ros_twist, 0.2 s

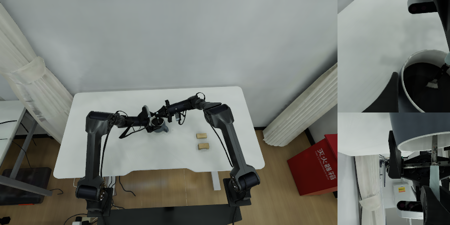R 416 41 149, -8 93 -36, -100 -6 7, 11. L 414 47 80, 23 -84 -49, -96 -27 2, 84. Camera -144 -4 1079, 52 -2 -85, -6 -100 -1

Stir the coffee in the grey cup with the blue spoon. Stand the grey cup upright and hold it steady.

right_twist: {linear: {x: 0.023, y: -0.027, z: 0.001}, angular: {x: -0.02, y: 0.14, z: -0.09}}
right_gripper: {position: 0.000}
left_twist: {linear: {x: 0.000, y: 0.000, z: 0.000}, angular: {x: 0.00, y: 0.00, z: 0.00}}
left_gripper: {position: 0.070}
